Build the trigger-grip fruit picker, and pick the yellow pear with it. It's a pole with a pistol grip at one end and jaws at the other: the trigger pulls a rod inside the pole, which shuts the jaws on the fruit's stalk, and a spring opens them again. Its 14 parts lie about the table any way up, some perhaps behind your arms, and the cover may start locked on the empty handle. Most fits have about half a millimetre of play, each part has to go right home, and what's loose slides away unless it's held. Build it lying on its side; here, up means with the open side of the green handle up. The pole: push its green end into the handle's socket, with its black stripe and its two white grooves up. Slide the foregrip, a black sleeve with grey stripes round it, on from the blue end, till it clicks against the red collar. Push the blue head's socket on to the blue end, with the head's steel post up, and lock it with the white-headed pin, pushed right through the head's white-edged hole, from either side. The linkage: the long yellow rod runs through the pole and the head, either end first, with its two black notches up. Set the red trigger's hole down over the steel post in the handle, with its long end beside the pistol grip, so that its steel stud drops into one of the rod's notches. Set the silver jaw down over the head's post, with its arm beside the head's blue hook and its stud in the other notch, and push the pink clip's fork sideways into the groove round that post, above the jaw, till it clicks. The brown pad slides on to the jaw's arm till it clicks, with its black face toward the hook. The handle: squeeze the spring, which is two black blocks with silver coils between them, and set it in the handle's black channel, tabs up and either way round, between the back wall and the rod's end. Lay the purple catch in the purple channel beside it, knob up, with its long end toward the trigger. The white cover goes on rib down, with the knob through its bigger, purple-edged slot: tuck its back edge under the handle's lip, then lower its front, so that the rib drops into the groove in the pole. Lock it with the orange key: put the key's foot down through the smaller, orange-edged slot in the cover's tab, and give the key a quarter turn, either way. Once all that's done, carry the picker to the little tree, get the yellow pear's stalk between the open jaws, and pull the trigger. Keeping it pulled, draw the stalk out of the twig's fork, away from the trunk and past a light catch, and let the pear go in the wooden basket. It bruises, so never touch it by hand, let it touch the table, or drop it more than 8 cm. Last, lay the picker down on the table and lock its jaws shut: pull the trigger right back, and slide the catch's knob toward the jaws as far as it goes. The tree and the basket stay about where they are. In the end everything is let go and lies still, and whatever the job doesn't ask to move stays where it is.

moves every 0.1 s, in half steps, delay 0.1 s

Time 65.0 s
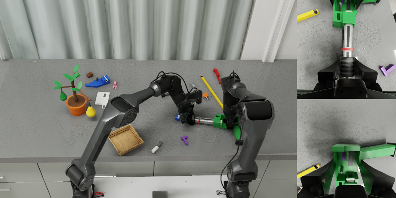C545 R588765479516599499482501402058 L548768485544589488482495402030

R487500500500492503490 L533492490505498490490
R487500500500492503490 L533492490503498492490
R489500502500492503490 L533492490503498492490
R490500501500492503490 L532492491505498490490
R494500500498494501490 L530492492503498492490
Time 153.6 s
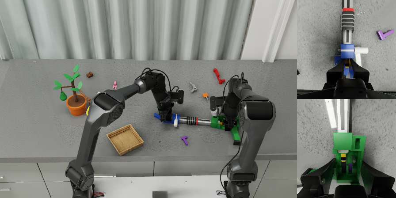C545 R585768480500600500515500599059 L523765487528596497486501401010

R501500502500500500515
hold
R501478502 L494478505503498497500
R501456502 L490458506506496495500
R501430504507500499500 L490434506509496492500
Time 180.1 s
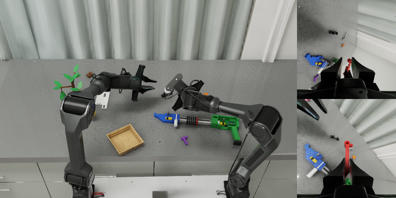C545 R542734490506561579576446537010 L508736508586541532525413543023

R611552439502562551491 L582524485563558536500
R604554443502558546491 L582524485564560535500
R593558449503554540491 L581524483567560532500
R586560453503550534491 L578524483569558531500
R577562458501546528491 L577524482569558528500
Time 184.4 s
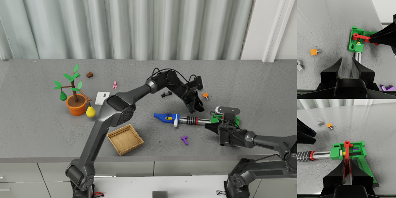C545 R578758468517564575597500477010 L557754492568574499500498400023

hold
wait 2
R500502500
R500502500503500503491
R500506500
R500510500501498502491
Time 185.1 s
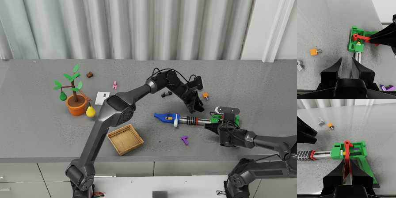C545 R578758469516564575598500478010 L557754492568574499500498400023

R500512500
R500514500
R500512500
R499512498
R497508500
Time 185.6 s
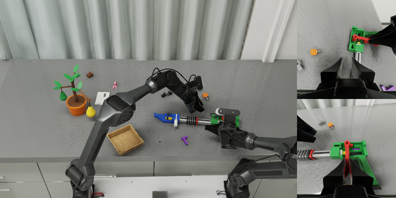C545 R578760469515563576598501479010 L557754492568574499500498400023

R497506500
R497506500
R497506500
R497506500
R497506500
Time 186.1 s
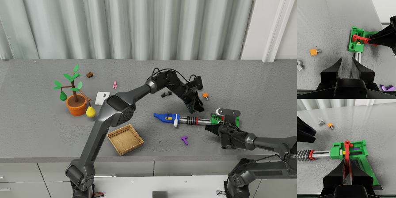C545 R578760469515563576598502479010 L557754492568574499500498400023

R497504500
R497504500
hold
hold
hold
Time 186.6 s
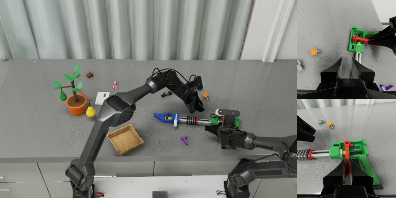C545 R578761469515563576598502479010 L557754492568574499500498400023

hold
R497504500500504500491
R497508500500506500491
R498510501500506500491
R503510500
R504510499
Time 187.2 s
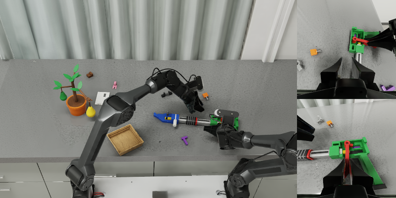C545 R577762469516564575597503477010 L557754492568574499500498400023

R504510499
R506506500
R506504500
R504500499
hold
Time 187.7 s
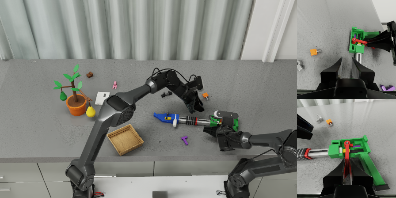C545 R577764469516564575597502477010 L557754492568574499500498400023

R504500499
R504500499
R504500499
R504500499
R504500499
R504500499
R504500499
R504500499
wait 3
R501500502500500500521
R498500501500500500521
R498500501500500500515
hold
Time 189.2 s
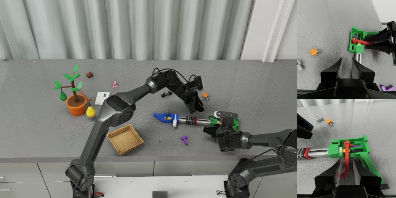C545 R577764469517564575597502477029 L557754492568574499500498400023

R496480495501500502500 L485486497
R494460490504500502500 L470472496
R485432492500502506500 L446462486
R476408497496504511500 L425460480498502501500
R469388503493500516500 L406474467
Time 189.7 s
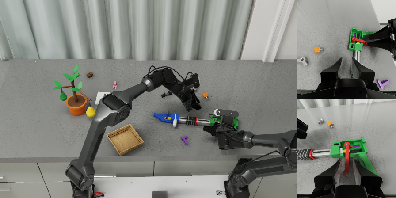C545 R576758467518564575597502475029 L552749491568573500501499400023

R462378509491496521500 L397492457
R461368513494488524500 L400512451
R459364517498484525500 L413526454
R457360521505476522500 L431540462
R453356525510470521500 L447550466
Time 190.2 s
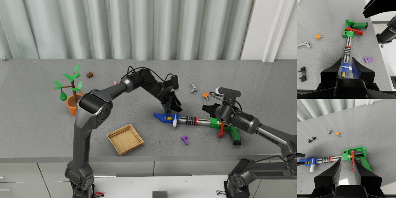C545 R571735468510572569596512474029 L531746483568573500500500400023

R446356536515462514500 L461552473
R441354545518456508500 L469550476494500502500
R433358566523448499500 L483540483493500504500
R429358580526446493500 L492530488493502504500
R430368600529444488500 L499524490493502504500
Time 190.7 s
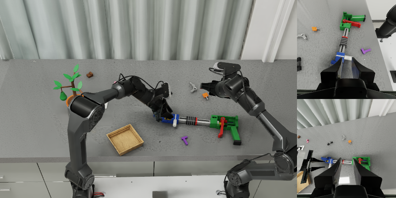C545 R563710475493572569599514496029 L523751479568573502501501400023

R433374615532444485500 L499522490491502502500
R442396629531446484500 L499524490491502502500
R449408634534450484500 L499524490491502502500
R460432635532456488500 L501522492493502504500
R467446634530460492500 L500518494493502504500
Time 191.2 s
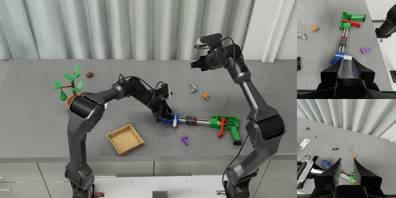C545 R554700499483573566595496530029 L523752479568573501501501400023

R475466627529466496500 L500514494494502502500
R478478619526470499500 L500508494
R483494607522476505500
R485500600521480509500
R486510585519484513500
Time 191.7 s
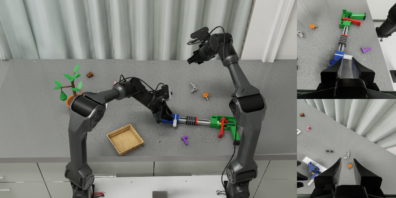C545 R553714522480581555586488550029 L523754479568574500501499400023

R486514578517488514500
R486520570516490515500
R488524566514492517500
R490528562516494518500
R493532559516496518500
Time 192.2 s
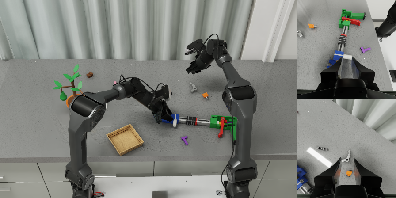C545 R554740534477589540581494559029 L523754478568574500501499400023

R492526552516500518500
R492520549517500517500
R491500545520502517500
R490486543524502519500
R489452539527504519500
